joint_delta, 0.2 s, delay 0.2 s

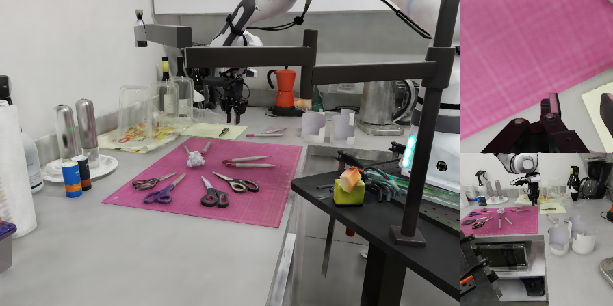R joints 32 53 -20 -85 22 134 73, 686 192 86, 1 0 -100, 93 36 1, 39. Camera -506 759 413, 86 -40 -33, -42 -91 0

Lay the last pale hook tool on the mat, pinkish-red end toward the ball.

R454518432509575471756501
